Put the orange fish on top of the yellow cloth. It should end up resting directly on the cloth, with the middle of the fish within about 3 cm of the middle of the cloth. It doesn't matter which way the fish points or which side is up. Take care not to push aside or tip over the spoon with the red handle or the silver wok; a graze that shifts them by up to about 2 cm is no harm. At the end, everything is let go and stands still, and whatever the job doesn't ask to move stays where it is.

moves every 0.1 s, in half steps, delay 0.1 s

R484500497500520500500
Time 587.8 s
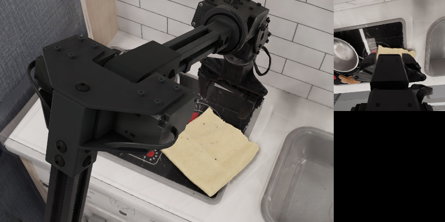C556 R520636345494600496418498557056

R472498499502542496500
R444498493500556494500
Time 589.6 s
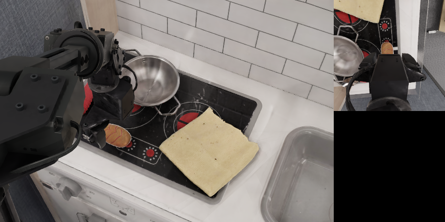C556 R479640338498600497552503586056

hold
hold
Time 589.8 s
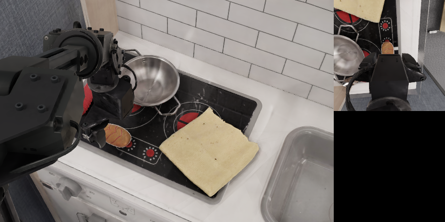C556 R479640338499600498552502586056

hold
R500512500
R502524500500498500500
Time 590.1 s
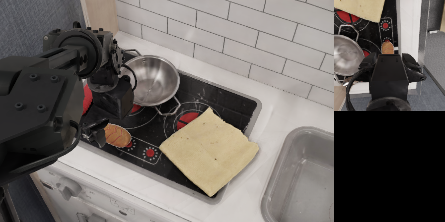C556 R479640339499600499552501586056

R502524498
R500522498
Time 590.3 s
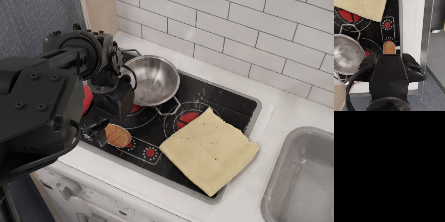C556 R479641339499600501552499586056

R500522496498498500500
R500520496
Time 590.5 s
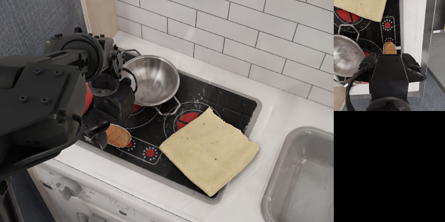C556 R479643339499600501552499586056

R500518496496496502500
R500518498
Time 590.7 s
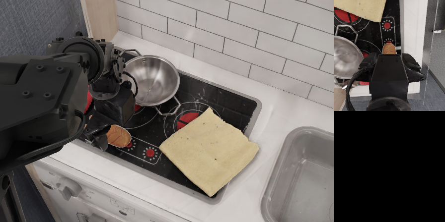C556 R479644339499600501552500586056

R500520498
R500512498
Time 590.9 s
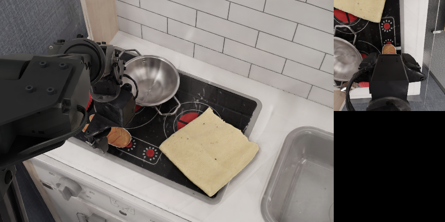C556 R480646339499600501552500586056

R500506496
R500504498
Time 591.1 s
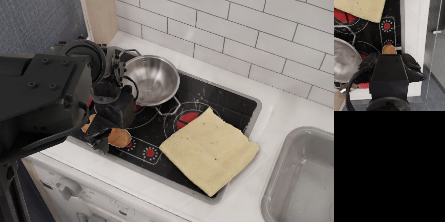C556 R480647339499600500552500586056

R500504498
R500504498
R500504498
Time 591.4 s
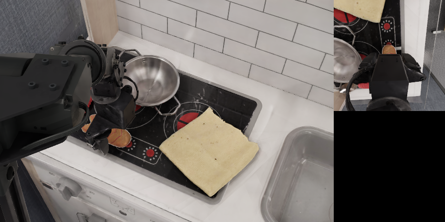C556 R480647339499600500551500586056

hold
hold
